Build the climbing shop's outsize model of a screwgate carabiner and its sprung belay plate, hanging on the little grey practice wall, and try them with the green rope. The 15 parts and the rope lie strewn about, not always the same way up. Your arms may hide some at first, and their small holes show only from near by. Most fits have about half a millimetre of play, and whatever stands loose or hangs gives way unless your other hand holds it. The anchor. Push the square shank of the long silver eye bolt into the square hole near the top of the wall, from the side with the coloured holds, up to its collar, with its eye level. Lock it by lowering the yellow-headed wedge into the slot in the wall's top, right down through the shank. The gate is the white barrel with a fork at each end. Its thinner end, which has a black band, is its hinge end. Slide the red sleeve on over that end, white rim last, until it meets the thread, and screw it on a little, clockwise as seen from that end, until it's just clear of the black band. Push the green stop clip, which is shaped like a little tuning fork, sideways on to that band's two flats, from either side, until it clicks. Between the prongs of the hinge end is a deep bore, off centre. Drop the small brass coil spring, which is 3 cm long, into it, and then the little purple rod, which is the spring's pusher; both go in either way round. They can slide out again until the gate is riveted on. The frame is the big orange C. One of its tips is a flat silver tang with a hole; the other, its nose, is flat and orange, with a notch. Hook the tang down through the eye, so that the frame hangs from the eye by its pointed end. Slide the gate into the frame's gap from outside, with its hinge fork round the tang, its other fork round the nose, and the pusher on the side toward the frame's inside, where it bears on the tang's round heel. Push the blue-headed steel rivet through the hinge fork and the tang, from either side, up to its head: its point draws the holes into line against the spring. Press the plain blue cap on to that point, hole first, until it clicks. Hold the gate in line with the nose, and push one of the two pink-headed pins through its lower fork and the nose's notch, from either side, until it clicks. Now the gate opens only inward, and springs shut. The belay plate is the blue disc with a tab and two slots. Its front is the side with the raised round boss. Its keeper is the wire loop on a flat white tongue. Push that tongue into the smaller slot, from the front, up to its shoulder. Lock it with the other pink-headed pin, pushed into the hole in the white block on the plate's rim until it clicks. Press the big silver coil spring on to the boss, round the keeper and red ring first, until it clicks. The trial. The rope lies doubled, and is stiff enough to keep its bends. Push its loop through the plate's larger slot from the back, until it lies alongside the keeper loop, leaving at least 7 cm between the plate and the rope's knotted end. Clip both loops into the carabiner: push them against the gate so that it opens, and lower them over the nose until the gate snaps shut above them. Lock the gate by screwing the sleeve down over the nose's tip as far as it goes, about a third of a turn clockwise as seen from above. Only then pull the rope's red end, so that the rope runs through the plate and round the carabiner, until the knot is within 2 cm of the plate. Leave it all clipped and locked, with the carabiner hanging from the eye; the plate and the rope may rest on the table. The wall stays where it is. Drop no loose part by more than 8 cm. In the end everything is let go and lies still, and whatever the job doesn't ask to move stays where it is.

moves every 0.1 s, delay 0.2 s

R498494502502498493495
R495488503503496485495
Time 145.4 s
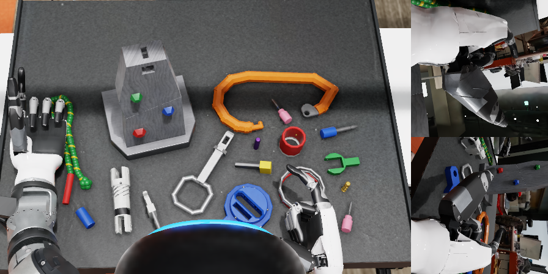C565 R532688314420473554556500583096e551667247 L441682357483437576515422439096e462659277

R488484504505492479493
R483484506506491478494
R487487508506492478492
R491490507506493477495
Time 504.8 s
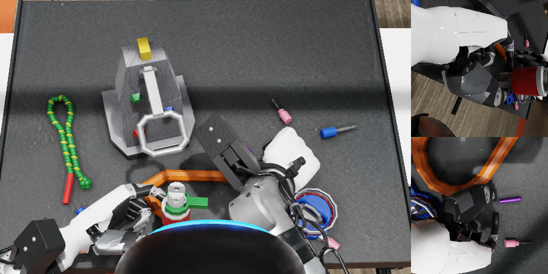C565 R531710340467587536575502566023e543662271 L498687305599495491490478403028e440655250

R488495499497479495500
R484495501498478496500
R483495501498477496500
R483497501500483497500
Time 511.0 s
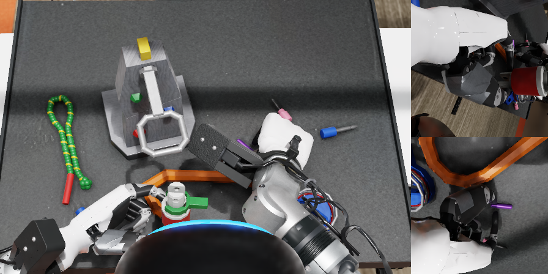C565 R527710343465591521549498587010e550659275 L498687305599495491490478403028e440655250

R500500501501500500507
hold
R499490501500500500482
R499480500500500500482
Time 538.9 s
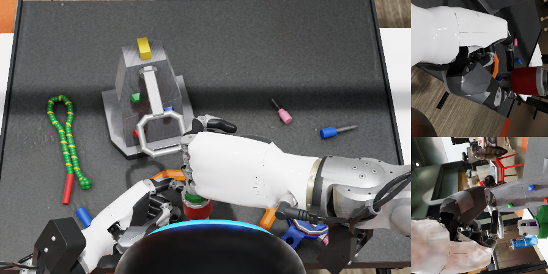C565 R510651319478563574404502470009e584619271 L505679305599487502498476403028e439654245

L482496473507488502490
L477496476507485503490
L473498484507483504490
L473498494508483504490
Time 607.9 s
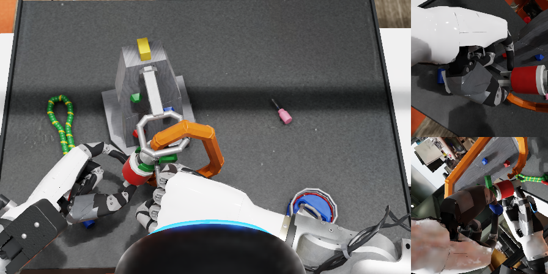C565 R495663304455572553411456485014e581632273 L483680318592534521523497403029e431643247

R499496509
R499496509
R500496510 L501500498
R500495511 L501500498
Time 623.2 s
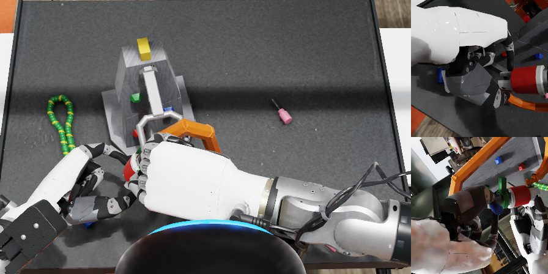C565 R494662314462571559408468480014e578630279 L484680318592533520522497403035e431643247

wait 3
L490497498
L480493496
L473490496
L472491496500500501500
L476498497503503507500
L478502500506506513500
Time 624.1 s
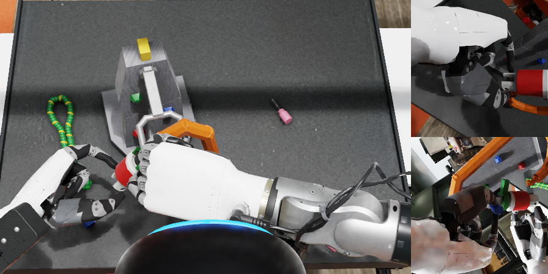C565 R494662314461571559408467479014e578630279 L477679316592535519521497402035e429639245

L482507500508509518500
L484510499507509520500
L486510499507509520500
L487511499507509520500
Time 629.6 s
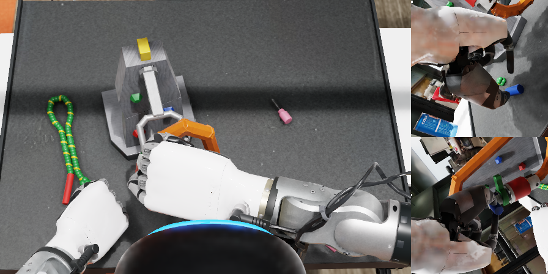C565 R494662314462571559408467480014e578630279 L467703309474591531423500437033e431643250

L498508504
L499507503
L499507503
L499507503500501500500
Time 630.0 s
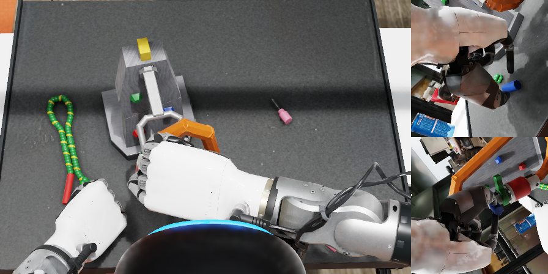C565 R494662314462571559408467480014e578630279 L466706311474591532421500438033e432644250

L498507503
L498507503
L499505502
L499502501
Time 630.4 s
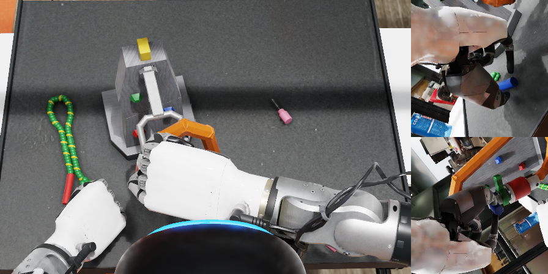C565 R494662314462571559408467480014e578630279 L466709311475591532421500439033e432645250

L500500501
hold
hold
hold
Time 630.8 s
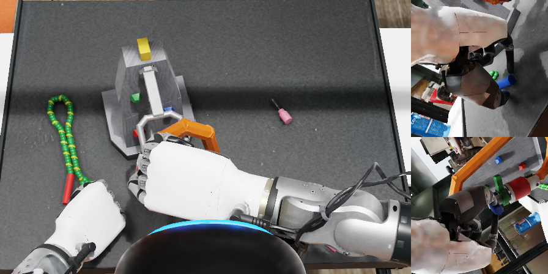C565 R494662314462571559408467480014e578630279 L465709311475591532421500439033e433646251

L500500502501500500492
L500500502501500500492
L500500501501500500489
L500500501500500500493
L500500501500500500491
L500501501500500500494
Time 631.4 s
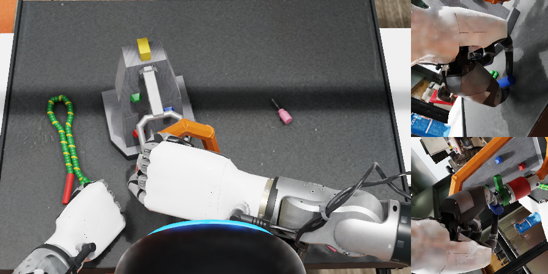C565 R494662314462571559408467480014e578630279 L465710312474591533421500439017e433646251

L501501500500500499490
L501501500500500499491
L500501499500500500491
hold
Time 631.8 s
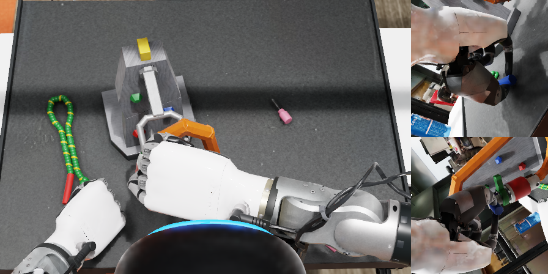C565 R494662314462571559408467480014e578630279 L465710312475591533421500439014e433646251

hold
hold
hold
hold
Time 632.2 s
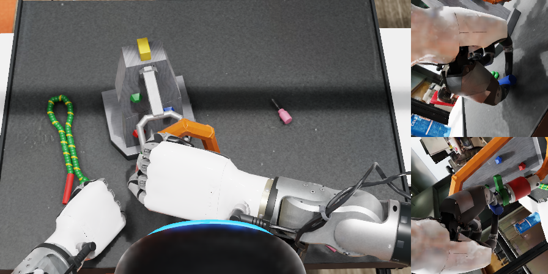C565 R494662314462571559408467480014e578630279 L466710312475591534421500439014e432645251

L500490499
L500479499
L502468500
L504464502
L504476502
L504488502
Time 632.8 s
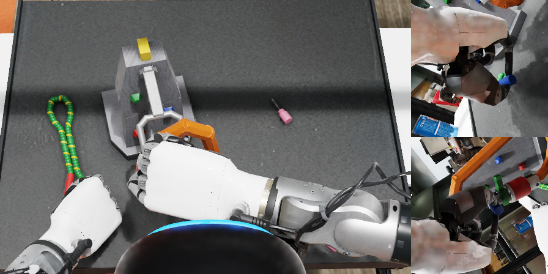C565 R494662314462571559408467480014e578630279 L464702312473590533421498439014e431642251

L503496501
L502497502
L502497502
L501497502
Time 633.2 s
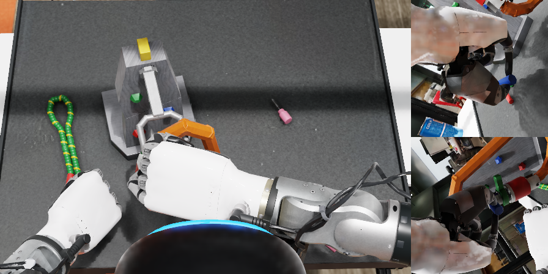C565 R494662314462571559408467480014e578630279 L465699312474591533421499439014e430639251

L501497502
L501497502
L501497502
L501497502
L501497502
L501498502
L501498501
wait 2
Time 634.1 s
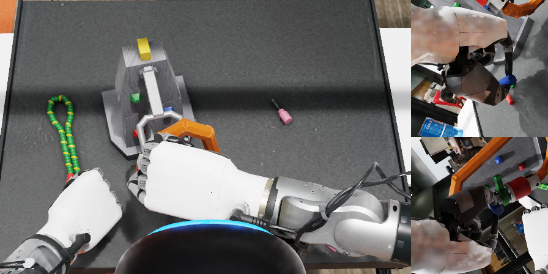C565 R494662314462571559408467480014e578630279 L465699312474591533421500439014e430639251

hold
hold
R502500499500494500492
R503500497500488500492
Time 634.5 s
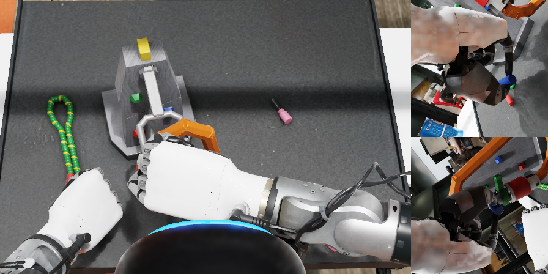C565 R494662314462571559408467480014e578630279 L465699312474591533421500439014e430639251

R505501496499484499492
R506501497499484500492
R507502497498483500492
R507502497498483500492
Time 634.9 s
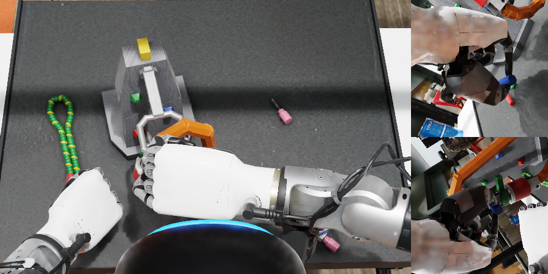C565 R495662313452570553412468464014e578627280 L465699312474591533421500439014e430639251

R508503497499483499492
R508503497499484499492
R508503498499484499492
R508503497498483499492
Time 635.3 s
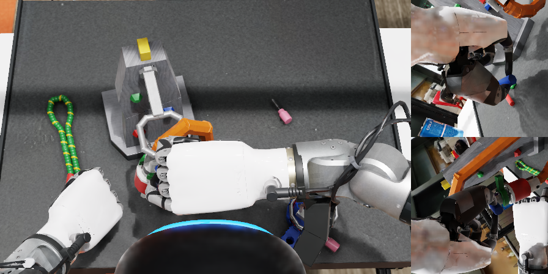C565 R497661313442570542422468446014e577624281 L465699312474591533421500439014e430639251

R506503497498489499492
R504503497497495500492
R502502497
R501502497
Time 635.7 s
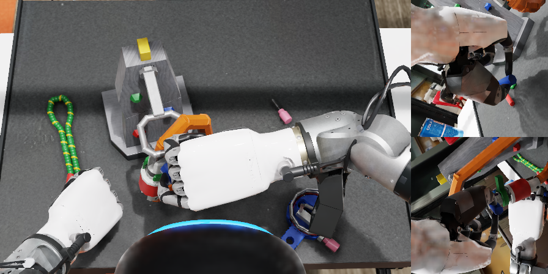C565 R498661313438570534430469436014e575624284 L465699312474591533421500439014e430639251

R501502497
R501502497
R501502497
R501502497
R501502497 L499497499494495496491
R501502498 L499493499489491492491
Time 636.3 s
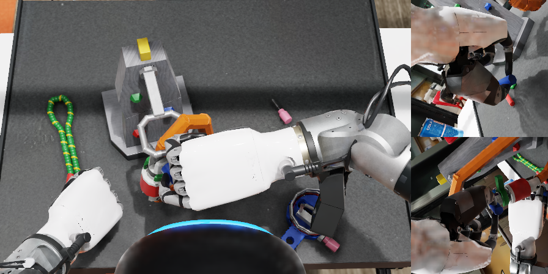C565 R498661313437570533430468436014e575624284 L465699312474591533421500439014e429639251

R500501498 L500491498485488489491
R500501498 L502491498484488487491
R500501498 L503491498484488487491
R500501498 L502491499484487488491
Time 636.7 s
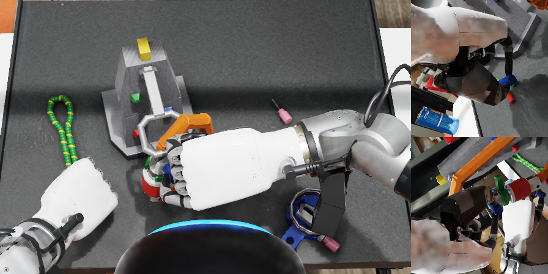C565 R499662313437570533430468436014e575624284 L465696312481597517429499430014e429637253

R500501498 L501492500484486488491
R500501498 L501491501484486488491
R500501498 L501491501484487488491
L502490502484487488491
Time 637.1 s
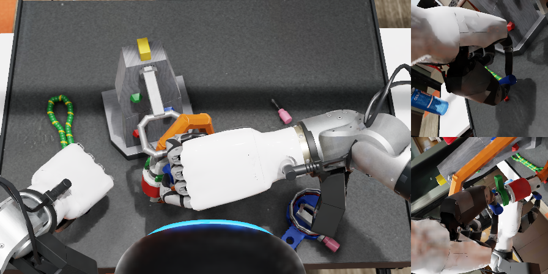C565 R499662313437571533430467436014e575624284 L466692312494600497440494420014e429635257

L502490502484487487491
L503490503484486487491
L502490503484486487491
L503490504484486488491
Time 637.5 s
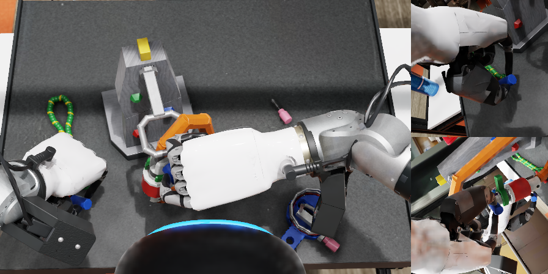C565 R499662313437571533430467436014e575624284 L467689313509597479451486414014e430636260

L502489505484486488491
L503489505485486487491
L502489505485485487491
L503488505485485487491
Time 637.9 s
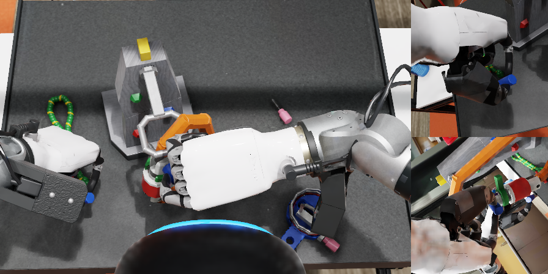C565 R499662313437571533430467436014e575624284 L468686314526590464462475411014e431637265

L504487506485486488491
L504487506485486488491
L504488507485486487491
L504489506484486487491
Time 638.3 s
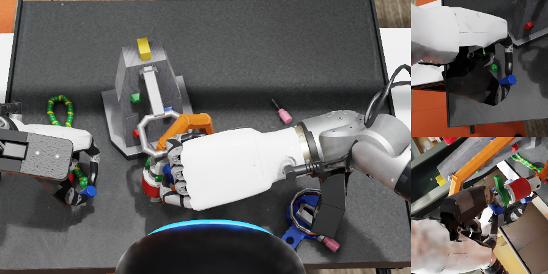C565 R499662313437571533430467436014e575624284 L469683315544577455472464411014e433638268

L504488507484486487491
L504488506484486487491
L505488506484486487491
L505488506485486487491
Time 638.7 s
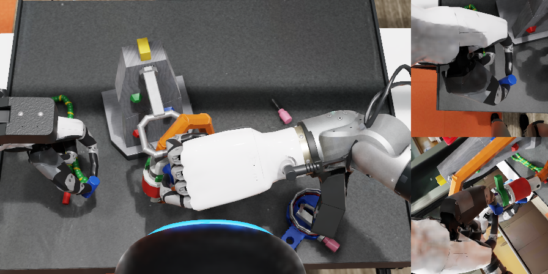C565 R499662313437571533430467436014e575624284 L471679316561561450480451415014e436638273

L506488507485486488491
L506488507485486488491
L507487508485486487491
L507488507484486487491
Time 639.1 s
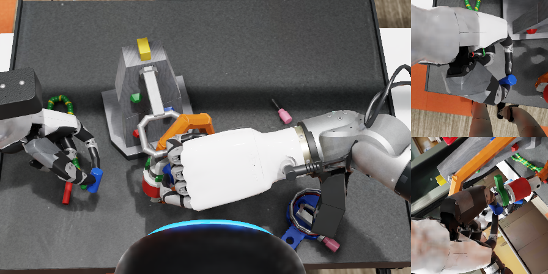C565 R499662313437571533430467436014e575624284 L473676318576543452486438422014e438638276

L507488507484487487491
L507487508485487487491
L507487508485487487491
L507487508485486487491
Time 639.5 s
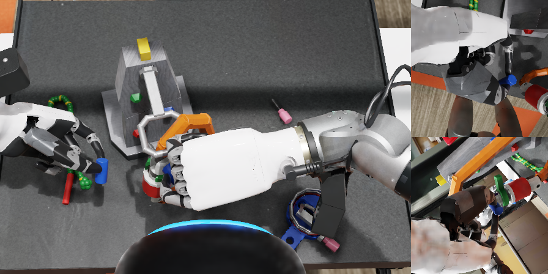C565 R499662313437571533430467436014e575624284 L475673320588523459488427433014e440638279

L508487508485486487491
L509486509485487487491
L509486509485487487491e503494506
L509486509485487487491e502494505
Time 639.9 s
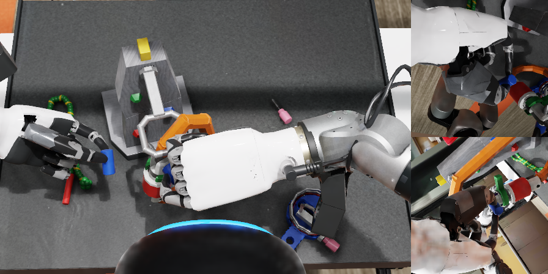C565 R499662313437571533430467436014e575624284 L477670322596504472487417445014e442638281

L509488508484487488491
L510488509484487488491
L510487510485487488491
L510486511485487487491
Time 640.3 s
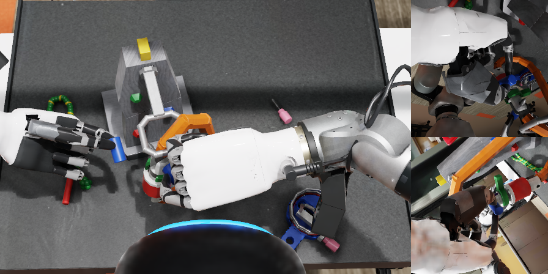C565 R499662313437571533430467436014e575624284 L480666324598487488483410459014e443637282

L507489508490491491491
L504494505495495495491
L501496502
L501497501
